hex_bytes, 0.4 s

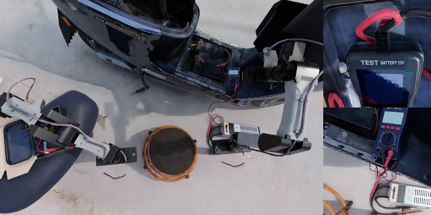R 460 681 399, -4 89 45, 100 0 9, 94. L -520 876 214, 2 100 -6, 97 0 24, 83. Camera 953, 5 94 33, 100 -6 0

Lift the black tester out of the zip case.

8008008008008008000007FD8108357F97C7813211
